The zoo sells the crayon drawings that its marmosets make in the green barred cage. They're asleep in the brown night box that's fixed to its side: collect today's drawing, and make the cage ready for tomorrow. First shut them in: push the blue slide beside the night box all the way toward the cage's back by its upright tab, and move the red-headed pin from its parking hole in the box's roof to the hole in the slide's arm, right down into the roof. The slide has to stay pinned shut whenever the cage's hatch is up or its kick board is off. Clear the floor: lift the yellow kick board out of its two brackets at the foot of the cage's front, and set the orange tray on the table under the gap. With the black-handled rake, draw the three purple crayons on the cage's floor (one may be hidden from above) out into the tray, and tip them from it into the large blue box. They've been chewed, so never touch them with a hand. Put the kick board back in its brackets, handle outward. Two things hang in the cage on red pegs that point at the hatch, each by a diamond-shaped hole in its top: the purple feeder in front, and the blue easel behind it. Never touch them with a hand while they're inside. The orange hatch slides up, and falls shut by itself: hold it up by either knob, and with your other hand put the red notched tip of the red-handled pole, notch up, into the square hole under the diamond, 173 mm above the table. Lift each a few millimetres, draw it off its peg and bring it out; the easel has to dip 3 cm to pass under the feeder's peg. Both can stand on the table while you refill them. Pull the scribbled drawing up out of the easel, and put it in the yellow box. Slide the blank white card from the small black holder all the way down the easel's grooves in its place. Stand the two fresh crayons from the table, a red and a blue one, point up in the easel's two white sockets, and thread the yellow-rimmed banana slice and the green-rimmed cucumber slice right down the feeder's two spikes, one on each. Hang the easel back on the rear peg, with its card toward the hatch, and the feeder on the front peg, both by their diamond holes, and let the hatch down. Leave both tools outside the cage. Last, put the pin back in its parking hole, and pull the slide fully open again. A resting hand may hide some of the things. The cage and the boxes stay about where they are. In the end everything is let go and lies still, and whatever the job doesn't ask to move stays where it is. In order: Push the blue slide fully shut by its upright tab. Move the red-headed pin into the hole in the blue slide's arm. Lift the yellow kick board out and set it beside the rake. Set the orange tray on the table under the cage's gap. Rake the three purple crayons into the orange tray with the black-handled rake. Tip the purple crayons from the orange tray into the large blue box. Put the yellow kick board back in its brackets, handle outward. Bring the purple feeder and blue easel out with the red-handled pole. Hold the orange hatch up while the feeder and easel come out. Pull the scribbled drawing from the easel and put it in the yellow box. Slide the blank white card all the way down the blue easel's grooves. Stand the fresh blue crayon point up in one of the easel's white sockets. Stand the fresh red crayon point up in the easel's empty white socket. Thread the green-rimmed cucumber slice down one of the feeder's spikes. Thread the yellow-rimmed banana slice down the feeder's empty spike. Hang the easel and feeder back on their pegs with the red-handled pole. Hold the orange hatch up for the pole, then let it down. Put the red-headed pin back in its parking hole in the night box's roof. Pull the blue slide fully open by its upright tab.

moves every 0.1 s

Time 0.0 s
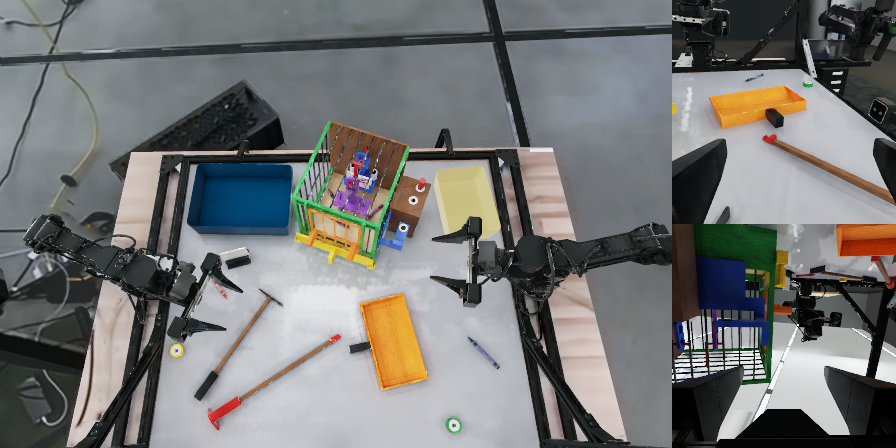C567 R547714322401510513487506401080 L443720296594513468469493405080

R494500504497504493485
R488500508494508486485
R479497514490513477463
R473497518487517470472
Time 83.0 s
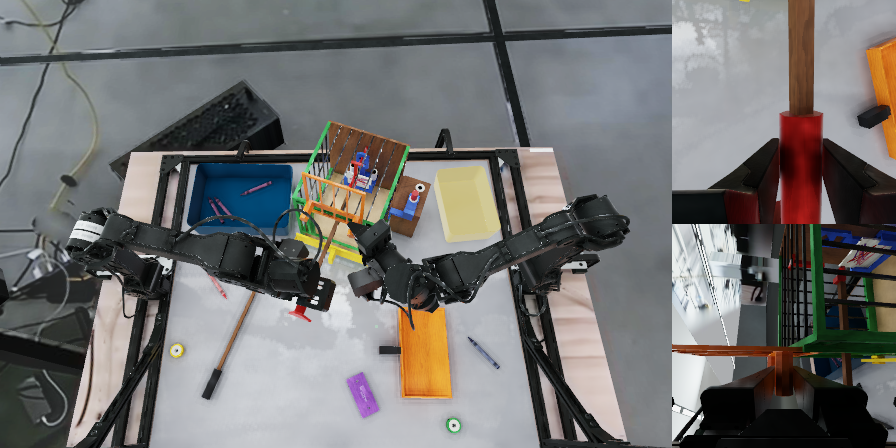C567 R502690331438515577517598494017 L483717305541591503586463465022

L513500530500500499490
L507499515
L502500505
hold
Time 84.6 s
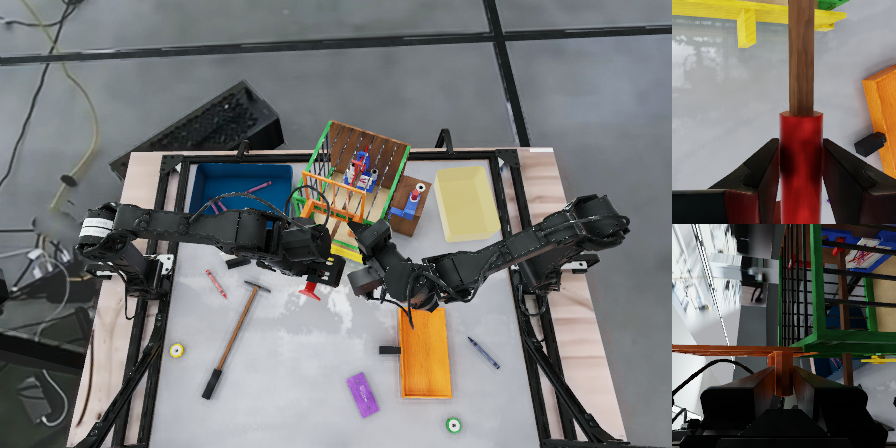C567 R503690331439515578516598494017 L487716314541591502586462465022

L501493505
L501490503
L501490503
L500494502
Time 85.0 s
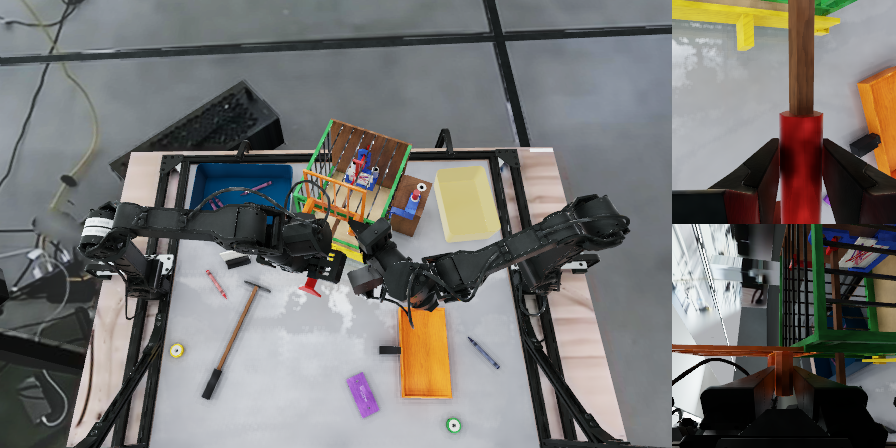C567 R503690332439515578516598494017 L488713315541591502586462465022

L500498501
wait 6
L500500499
L499499497
L497500494
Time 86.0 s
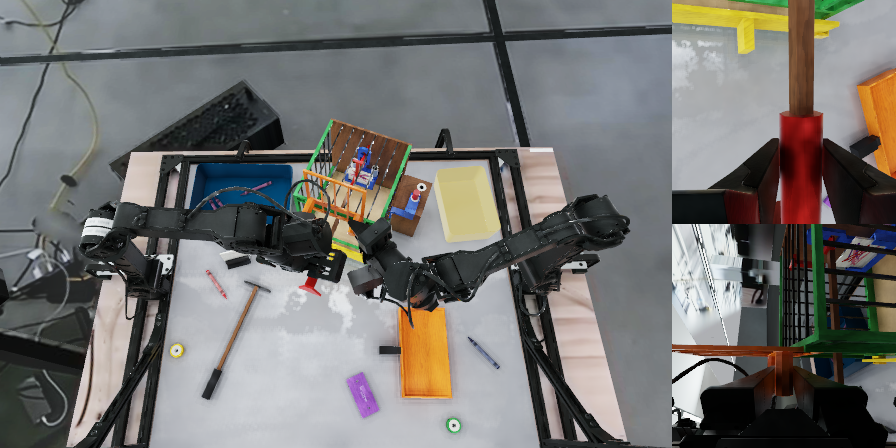C567 R503690332439515578516598494017 L487713315541591503586463465022

L496500491500499499490
L495500488
L495500487
R499501498 L495500489
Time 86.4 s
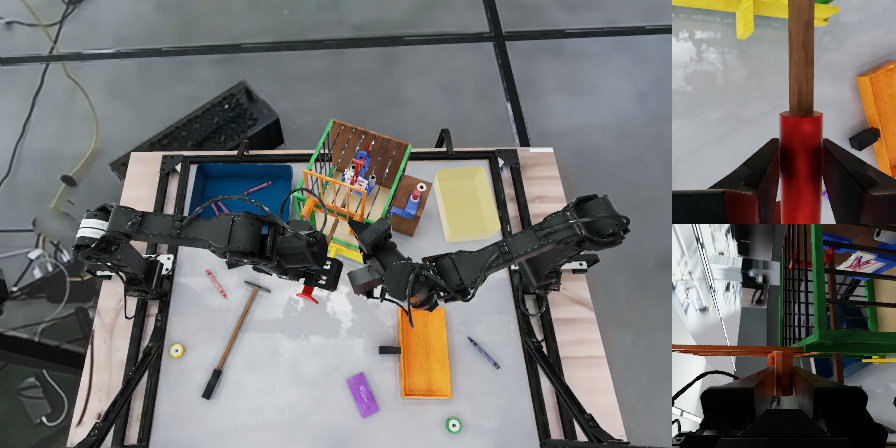C567 R503690332439515578516598494017 L486713311542591504586462465022

L496500490
R500501498 L497509492
L497516493
R499500498 L496521490
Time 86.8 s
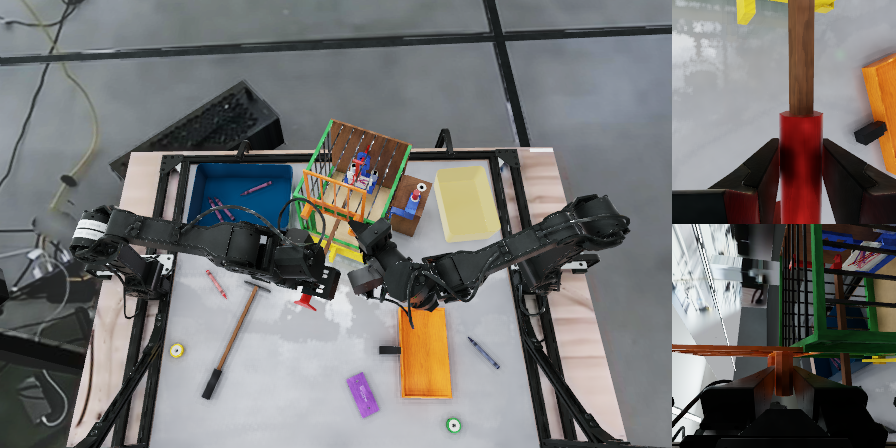C567 R503690332439515578516598494017 L485716308542591504586462465022

R499500498 L495522487
L492513481
L490504477499500500490
L488499471
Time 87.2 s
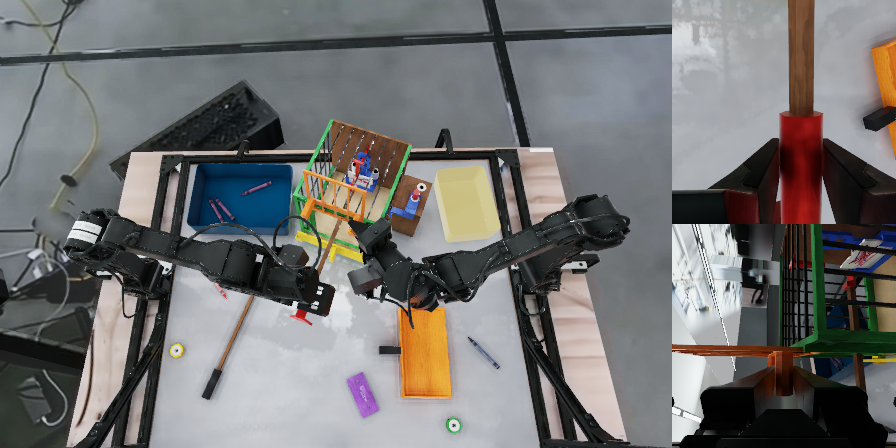C567 R503690332439515578516598494017 L482721301543590504585461465022

L486500467
L485493465
L485487465499501501490
L484484464
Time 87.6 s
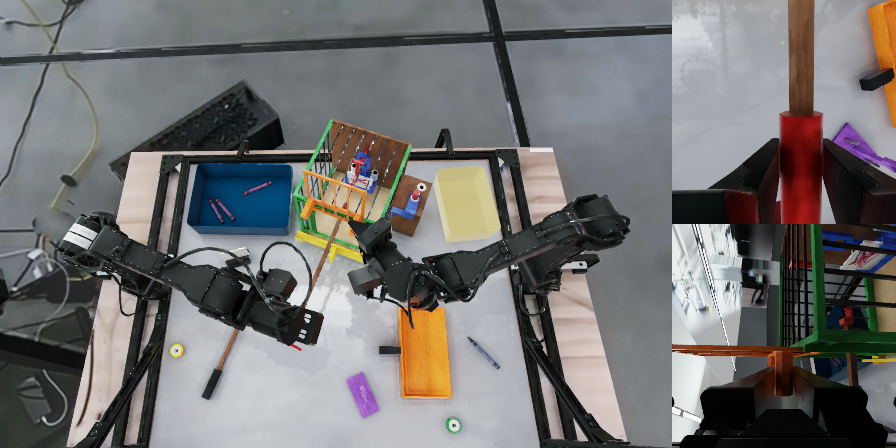C567 R503690332439515578516598494017 L477718287542590504585461465022

L483486462
L483492460
L483497458
L481500455499499501490
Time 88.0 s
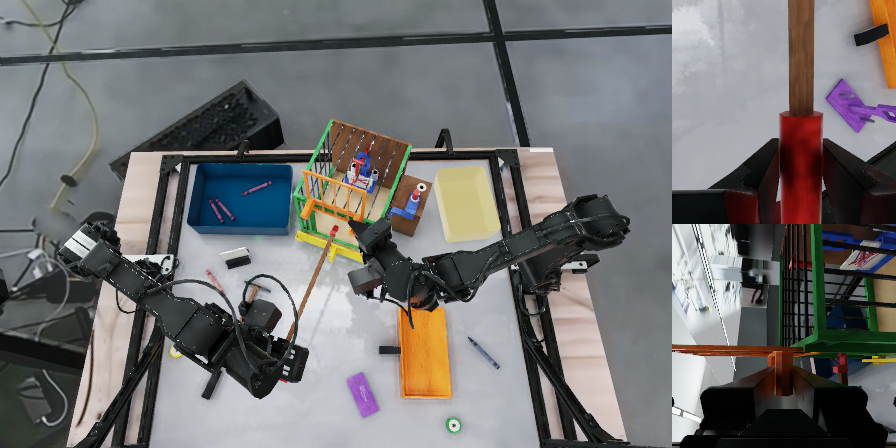C567 R503690332439515578516598494017 L470715271543590504585461464022

L480500453
L481498453
L482496453
L484511457
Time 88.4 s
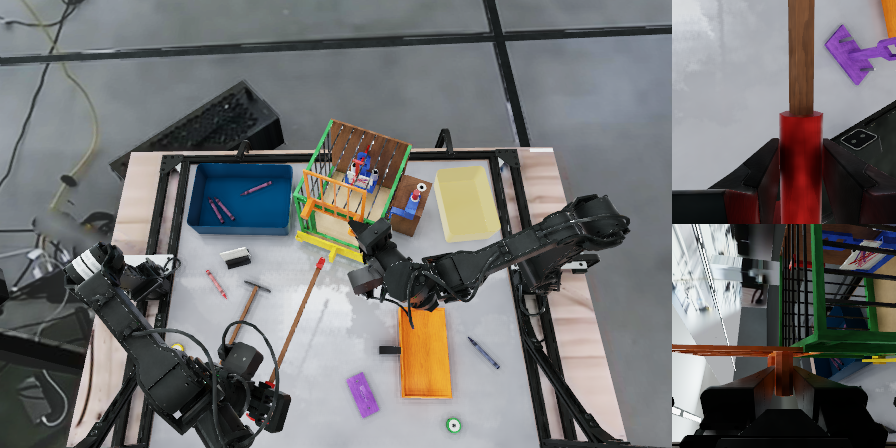C567 R503690332439515578516598494017 L463715252543590504585461465022

L485526461
L488539469
L491541475499500501490
L494536484
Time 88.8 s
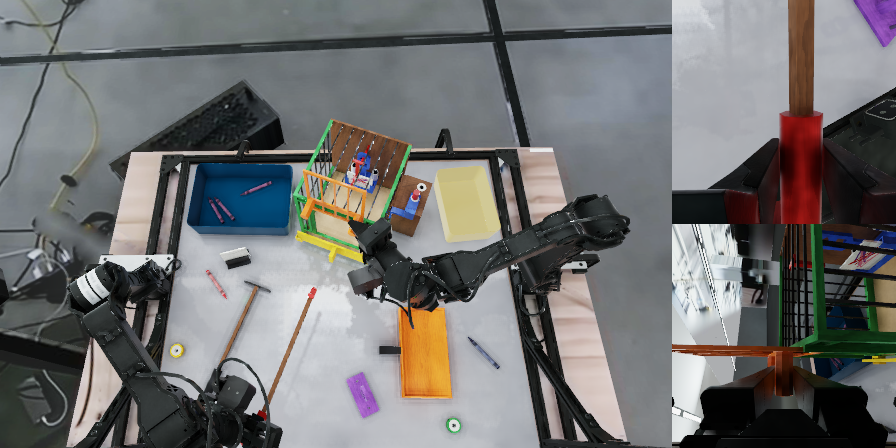C567 R503690332439515578516598494017 L459729241542590504585461465022

L496529489
L498515494
L498506498
hold
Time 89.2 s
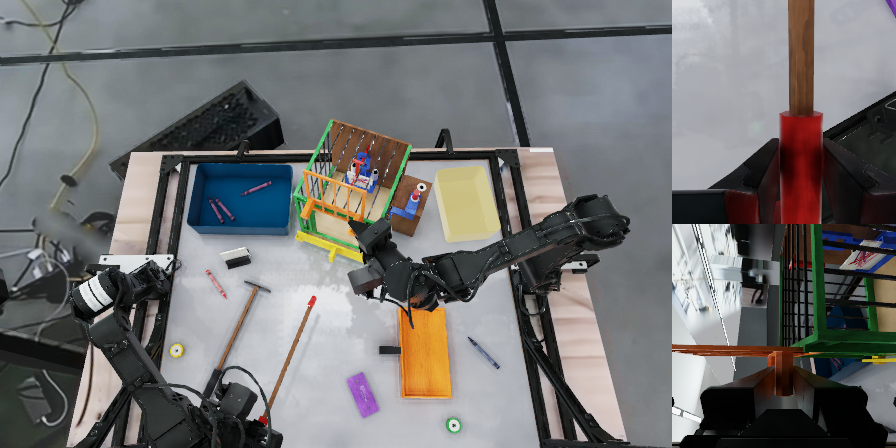C567 R503690332439515578516598494017 L459735239542591504586462465022

hold
hold
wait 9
R500500500 L504493510
R501500502 L507487520
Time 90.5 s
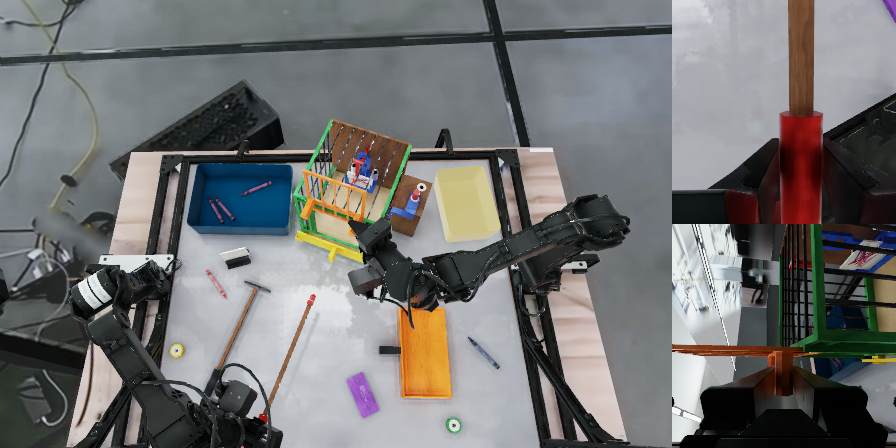C567 R503690332439515578516598494017 L459733241542591503586461466022

L512477537501501500490
L515470548
L517466554501501499490
L517465554
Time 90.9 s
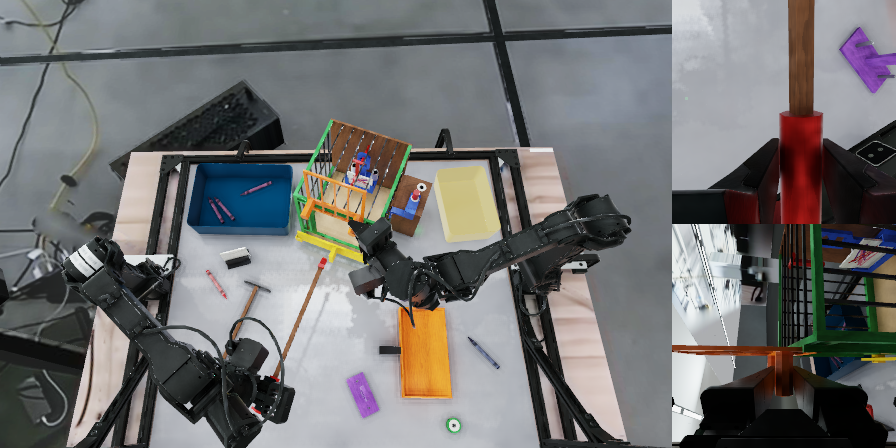C567 R503690332438515577516598494017 L465723257542591503585461465022

L518481553501501499490
L519496551503501499490
L520507551504501499490
L521508549504501499490
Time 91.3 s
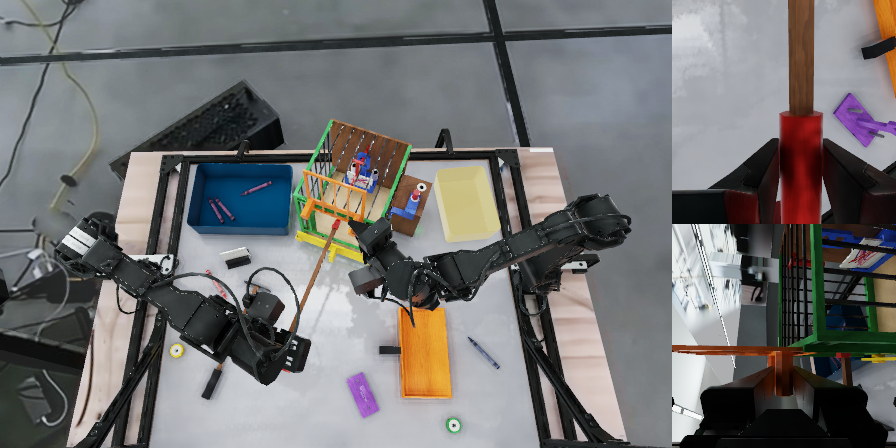C567 R503690332438515577516598494017 L473719280543590506585462463022

L521510549504500499490
L521510550505500498490
L520510550505500498490
L520510549504500498490
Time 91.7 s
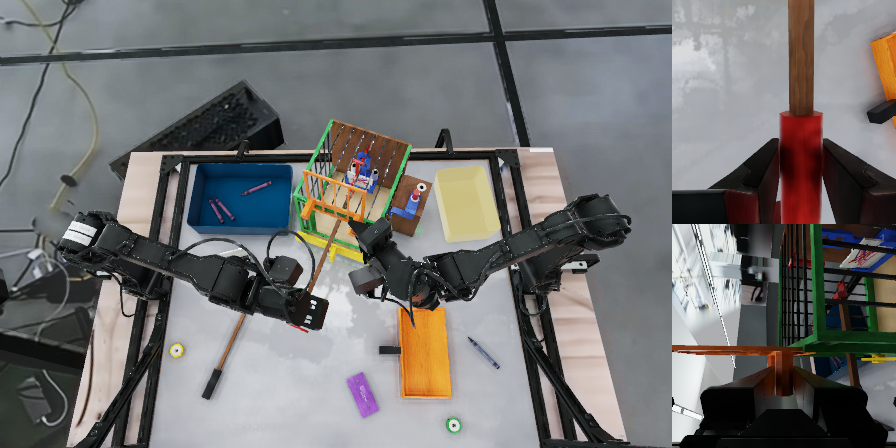C567 R503690332438515577516598494017 L481722300545588510584462461022

L517508542503500499490
L514507534503500499490
L507504516
L502502505
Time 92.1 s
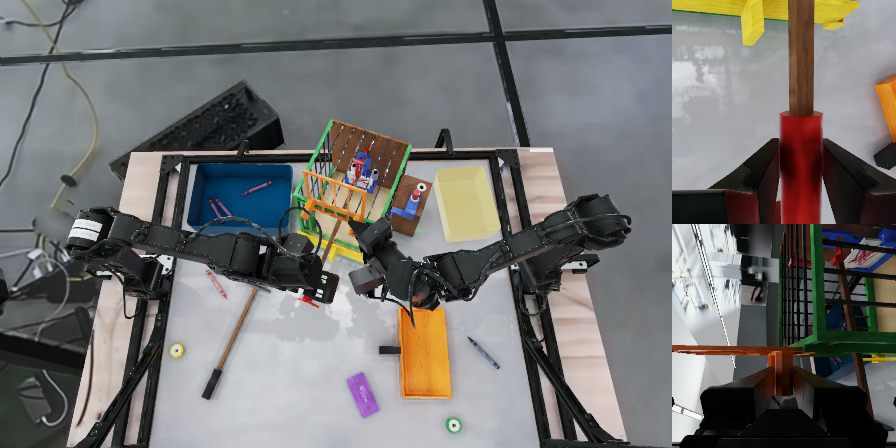C567 R503690332438515577516598494017 L486724311547588513583462459022

hold
hold
hold
L502501504
L503501508
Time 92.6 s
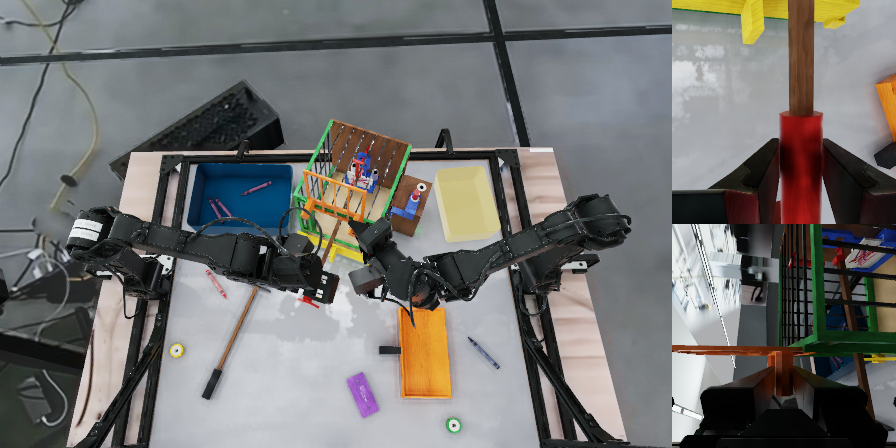C567 R503690332438515577516598494017 L486725312546588513583462460022

L504501510
L505500509
L505500509
L504500510
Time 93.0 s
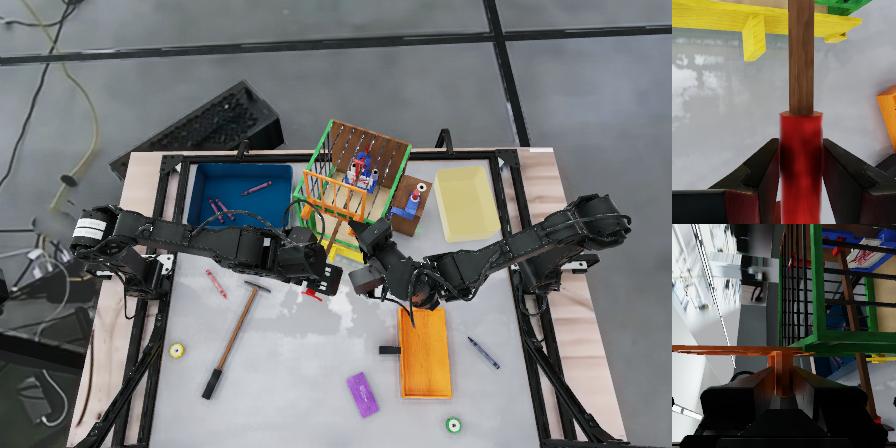C567 R503690332438515577516598494017 L487725315546588513583462460022

L502496506
L501492502
L500490499
L499491500
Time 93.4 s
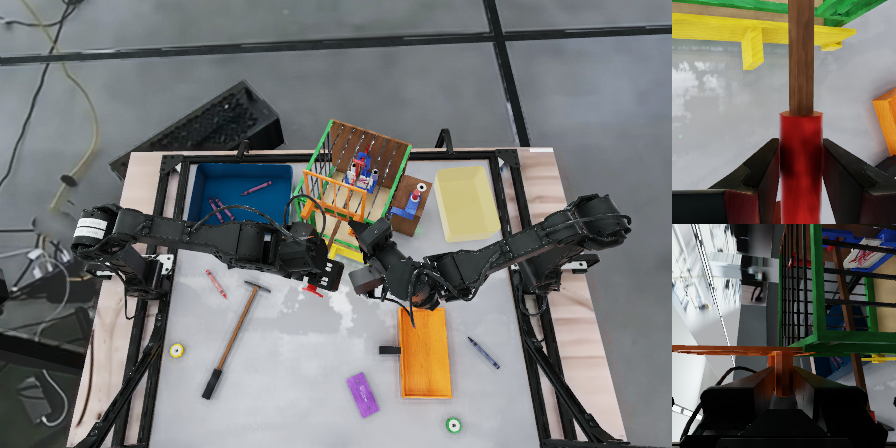C567 R503690332438515577516598494017 L488723317546588513583462460022

L500494500
L500497500
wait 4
L500499499
L499499497
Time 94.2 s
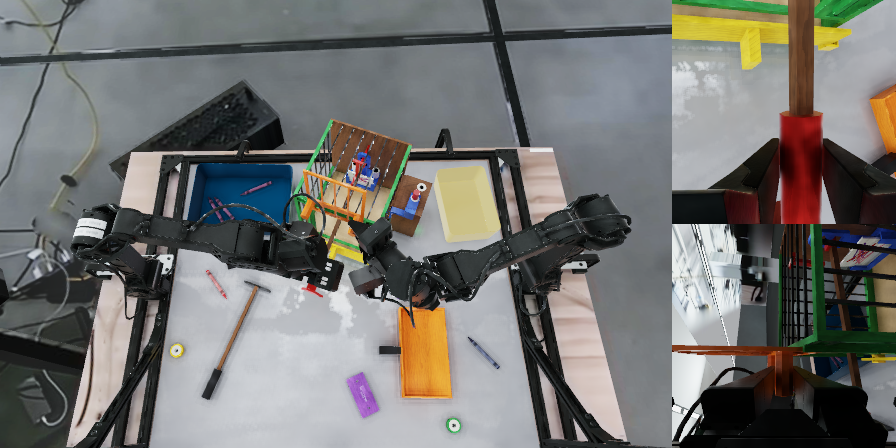C567 R503690332438515577516598494017 L488721317546588512583462460022

L498496495499500501490
L497495493498500501490
L496492492497500501490
L495492490497500501490
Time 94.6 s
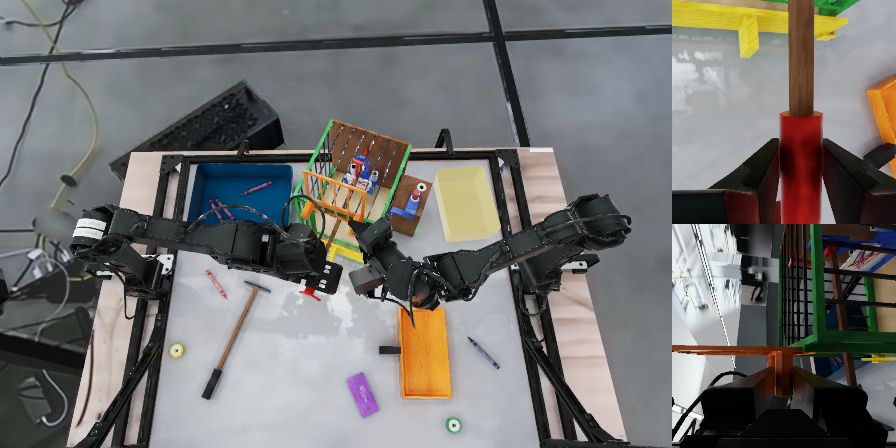C567 R503690332438515577516598494017 L487719314545589510584462461022

L496490491496500502490
L496489492496500502490
L497502491496500502490
L496516490497500502490
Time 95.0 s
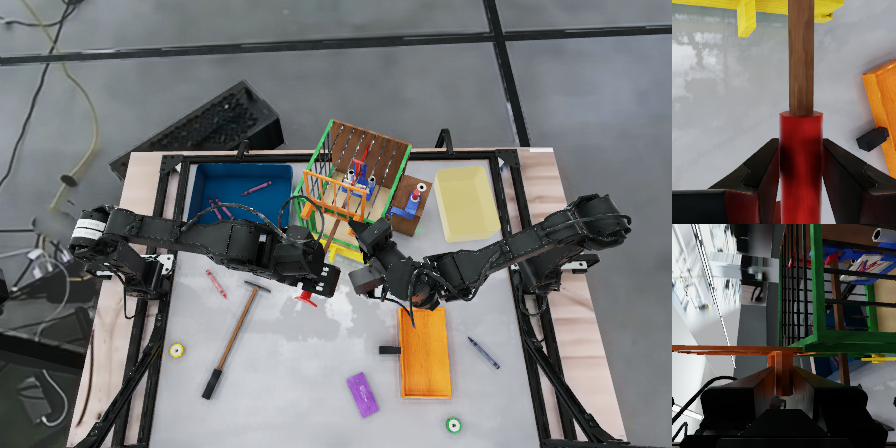C567 R503690332438515577516598494017 L485716311543590506585462463022

L494517486497500502490
L492511482
L490504477
L488500473499500500490
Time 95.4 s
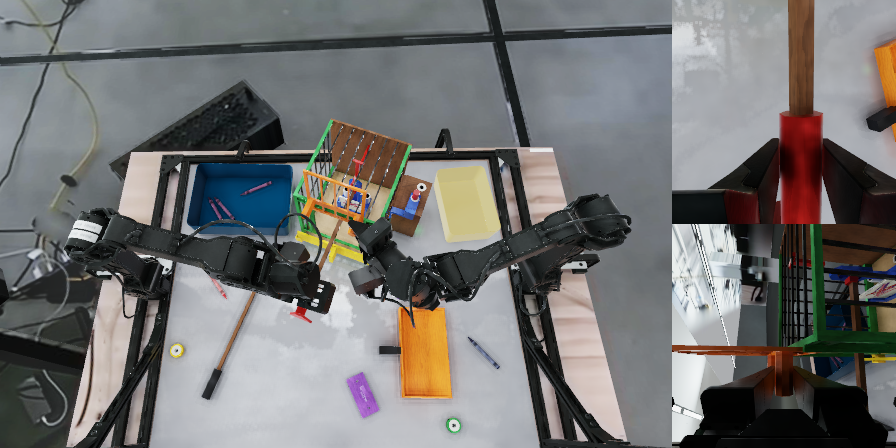C567 R503690332438515577516598494017 L482721302542591503585462464022

L487496471
L487494469
L486489469
L486484467
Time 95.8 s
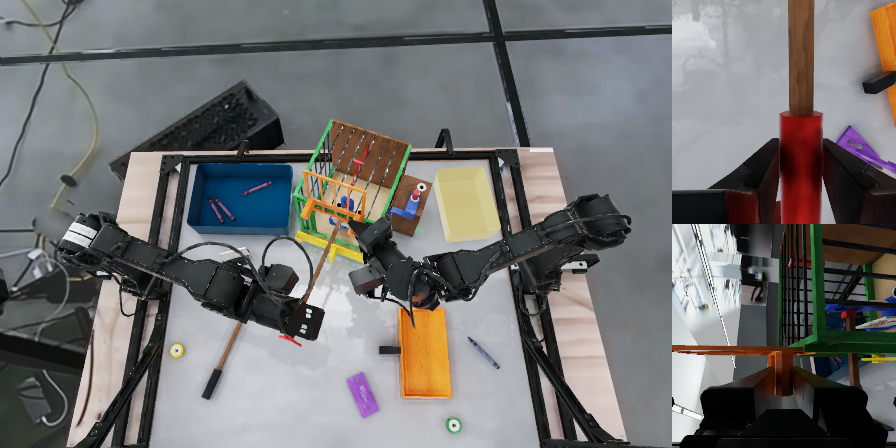C567 R503690332438515577516598494017 L477718289542591503585462464022

L485488465499500500490
L484492463
L483498461
L483499459
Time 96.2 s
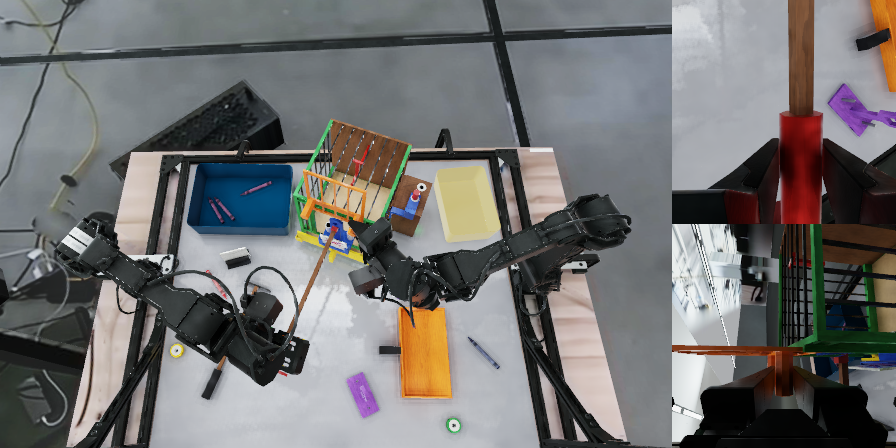C567 R503690332438515577516598494017 L471715276542591502585461464022

L482498457500500501490
L483497456
L484499456
L485502457
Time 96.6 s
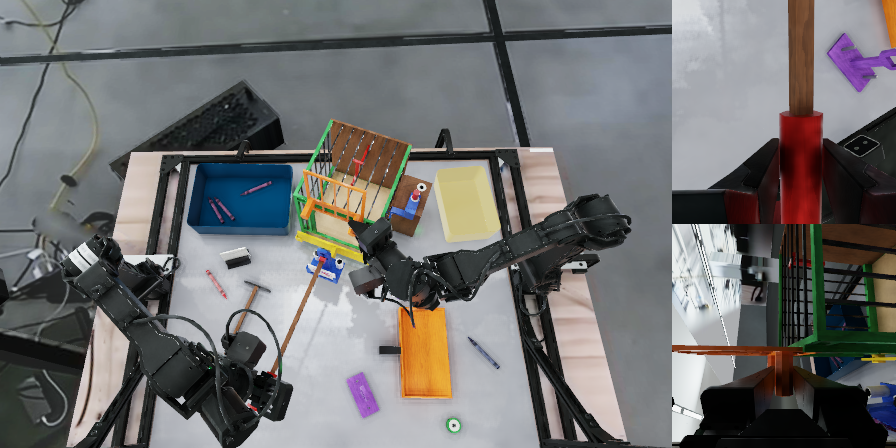C567 R503690332438515577516598494017 L464714256542591502585462464022

L487516460500499500490
L489528464
L492538472
L494539478
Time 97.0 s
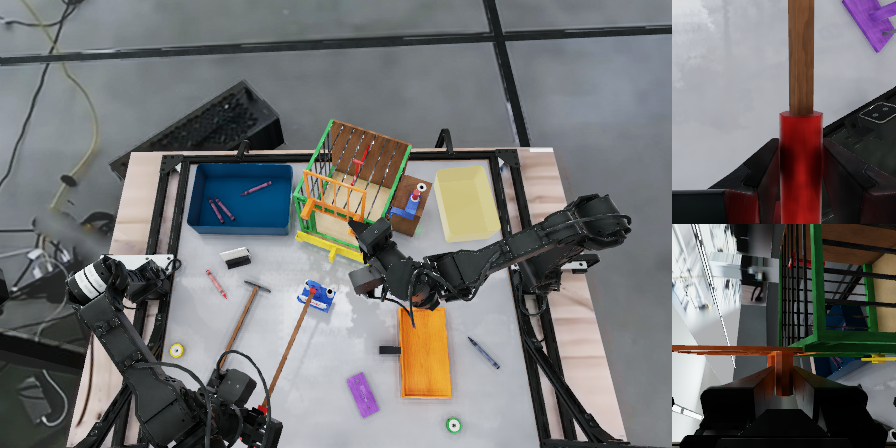C567 R503690332438515577516598494017 L460725243542591503585462464022

L496534486500499501490
L498528491
L499515496
L499505498
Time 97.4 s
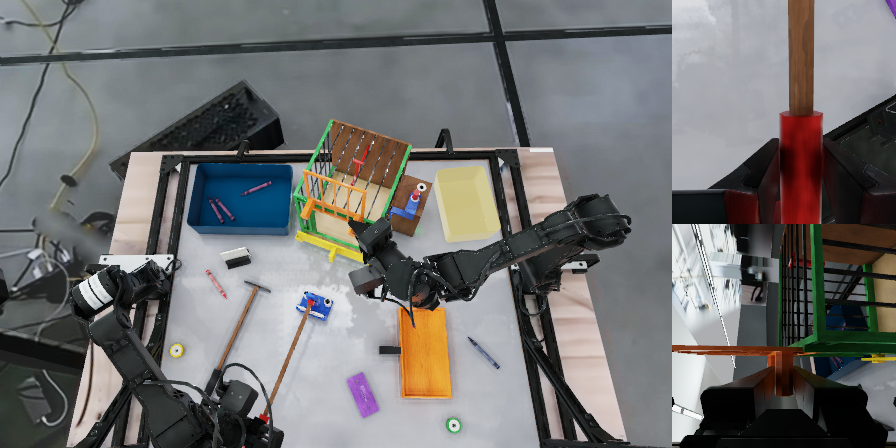C567 R503690332438515577516598494017 L459734240541591503586462466022

hold
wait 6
R499513500 L501505501
R499527499 L501510502
R500543499 L502513503
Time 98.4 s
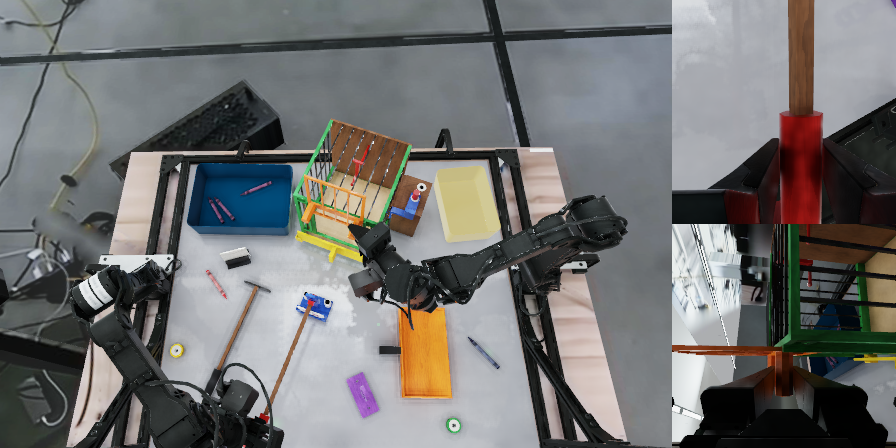C567 R503695332438515577516598494017 L459736240541591503586462466022

R500552500 L502512502500500499490
R499557500 L501507501
R499557499 L500503501
R500548499 L497500494
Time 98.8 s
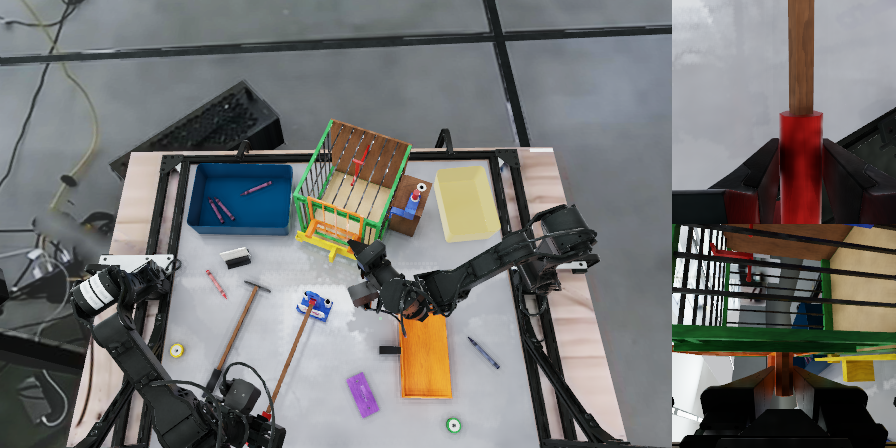C567 R503718332438515577516598494017 L459739241542591504586462465022

R500539500 L495500488
R500522500 L493499483
R500510500 L492500483
R500504500 L479496495499499501490
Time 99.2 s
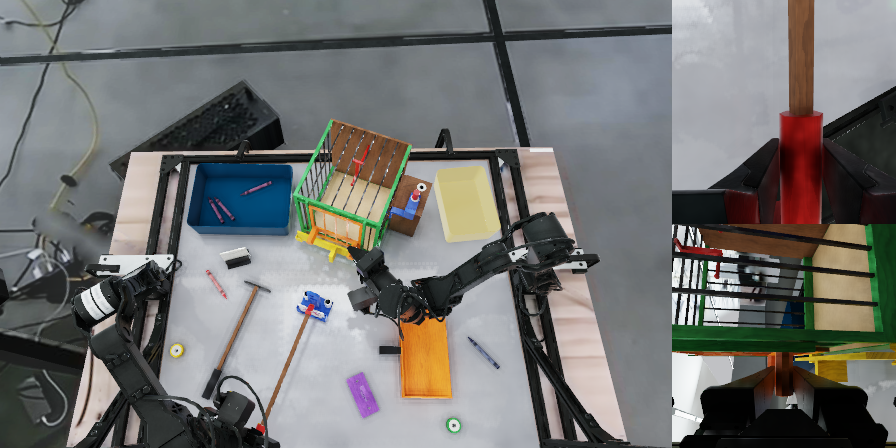C567 R503726332438515577516598494017 L456739235542591503586461465022

R500504500 L467492508498498501490
R500502500500500499518 L464498528497496502490
R501502500500500499518 L466506540496496502490
R505500494500500499516 L489523542496495502490
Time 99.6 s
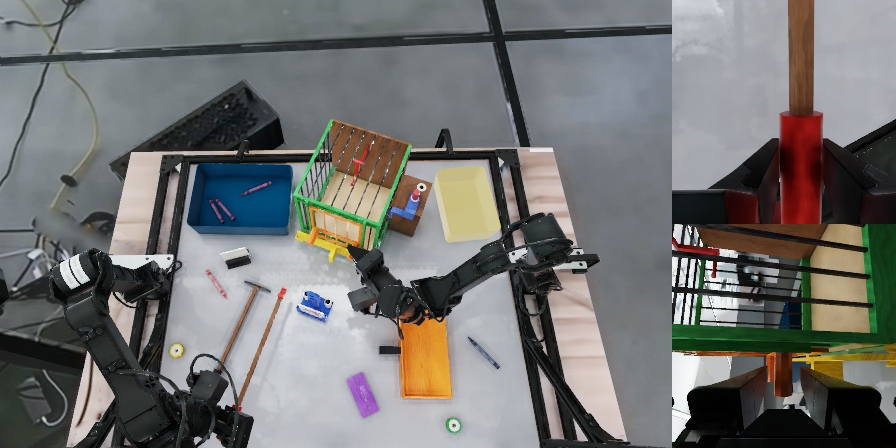C567 R503727332439516577518598494031 L444738244541591502588462471022

R510498488 L511535536496496501490
R513498485 L516534522497497501490
R513498484 L509528510
R506497488495502501500 L503516501
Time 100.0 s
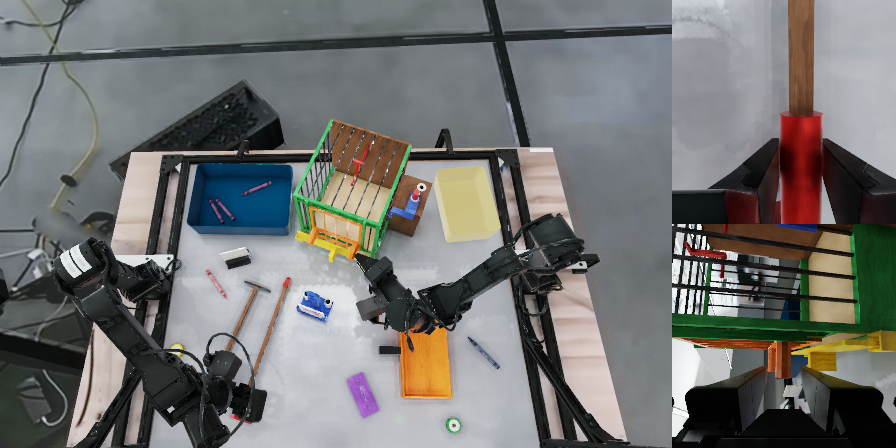C567 R507726326438516577518598494033 L447750254539592500589462476022

R499497491490504502500 L501509501
R494496492486506502500 L500504499
R494496491485506502500 L500503500
R493496491483507502495 L499502500500500500514
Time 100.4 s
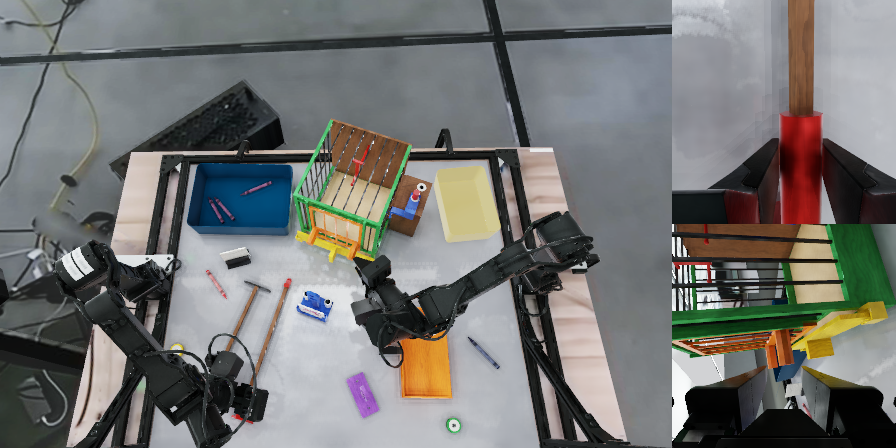C567 R506725323444527578514596477033 L448752254539592500589462476022

R492497489481508503495 L499501500500500500513
R491498486475511504493 L496493501500500500511
R489500482470512504500 L493484501
R486504479465514504493 L491480500
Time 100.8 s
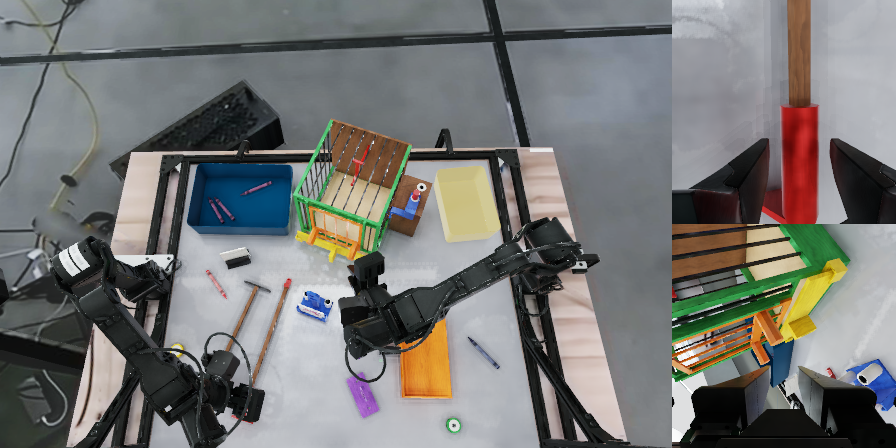C567 R502723317454554571502580440025 L446749254540592500589461476033

R485507478463515505495 L491480500
R484512477462516505494 L492484512502504501500
R484515477462516505500 L492487524504508501500
R484520476462515505500 L489486542508515501495
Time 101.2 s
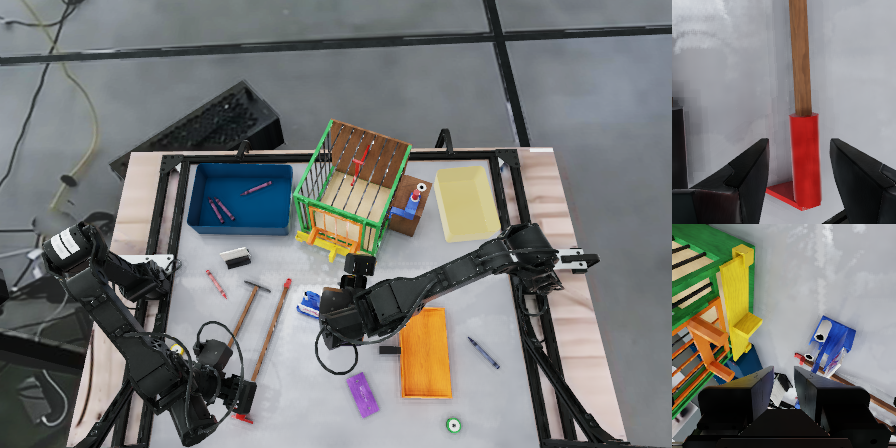C567 R496728308463582544481540410019 L442742261539592500587463468032

R484523476463515505500 L486483555511519500495
R488520481471512503500 L484483563513522501493
R491515486478509502500 L484485563513522501495
R495508493489504501500 L483489564513522501493
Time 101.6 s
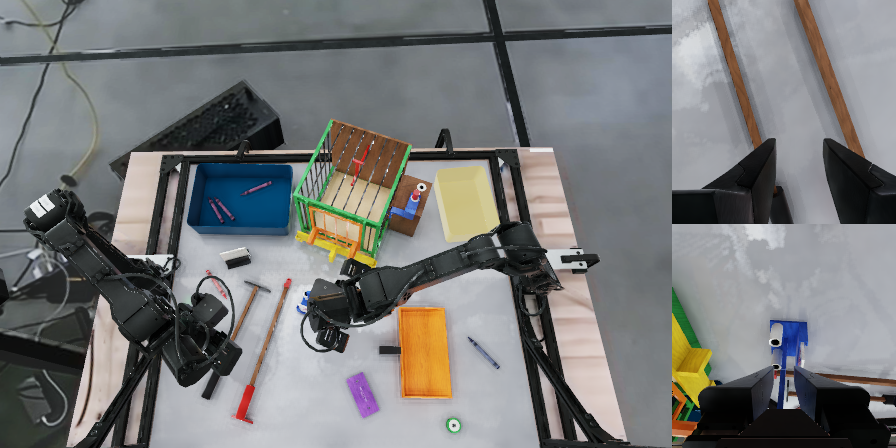C567 R492735302465591519466507406019 L437736282538592504576471442025

R499503497497501500500 L483492566513523501495
L484495564513522501495
L485498561512522501500
L486502555511520501500
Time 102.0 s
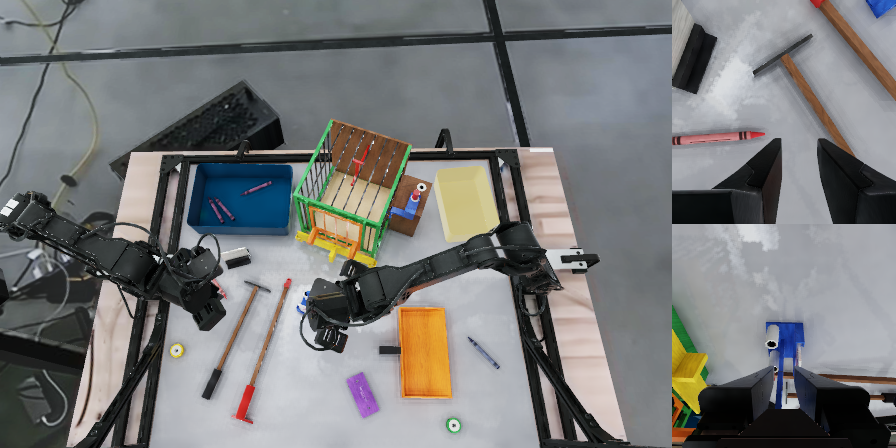C567 R491736302465592517464504407019 L429733310538592508552486416019

L487503551510517501500
L488505546510516501500
L489506544509515501500
L490506538508515501500
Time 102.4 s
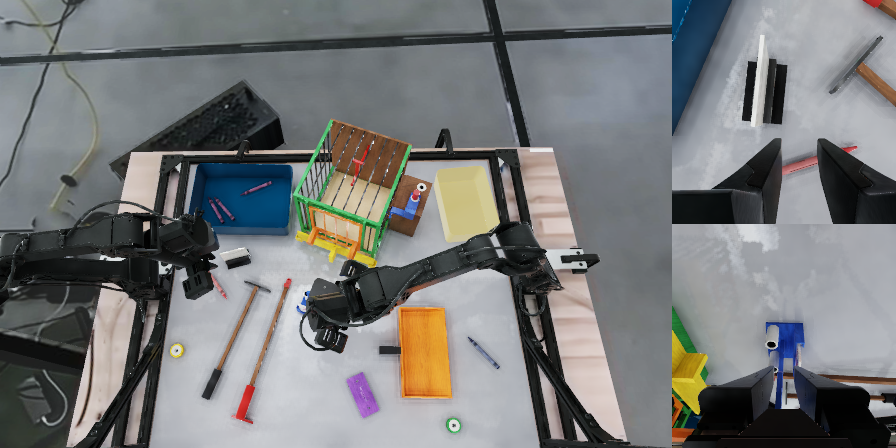C567 R491736302465592517464504407019 L425735327537592510535496406019

L492505532506512500500
L496503517503506500500
L499501505
hold
